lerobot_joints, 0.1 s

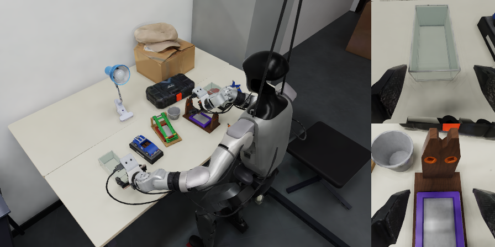R joints -49 -13 28 -3 82 52 -77, 362 -31 59, 70 3 -71, 5 -100 1, 78. L joints 2 71 8 32 -56 12 -37, 287 437 64, 84 -6 -54, -7 -100 0, 82. Camera -321 718 961, 50 -50 -71, -70 -71 0
{"right_j1.pos": -48.5, "right_j2.pos": -12.6, "right_j3.pos": 27.6, "right_j4.pos": -2.7, "right_j5.pos": 81.7, "right_j6.pos": 51.8, "right_j7.pos": -76.9, "right_grip.pos": 94, "left_j1.pos": 1.7, "left_j2.pos": 70.8, "left_j3.pos": 8.4, "left_j4.pos": 32.0, "left_j5.pos": -55.9, "left_j6.pos": 12.4, "left_j7.pos": -36.8, "left_grip.pos": 100}

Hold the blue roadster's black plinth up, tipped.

{"right_j1.pos": -48.5, "right_j2.pos": -12.6, "right_j3.pos": 27.6, "right_j4.pos": -2.7, "right_j5.pos": 81.7, "right_j6.pos": 51.8, "right_j7.pos": -76.9, "right_grip.pos": 95, "left_j1.pos": 20.0, "left_j2.pos": 72.8, "left_j3.pos": 24.3, "left_j4.pos": 14.3, "left_j5.pos": -64.6, "left_j6.pos": 9.2, "left_j7.pos": -37.3, "left_grip.pos": 99}
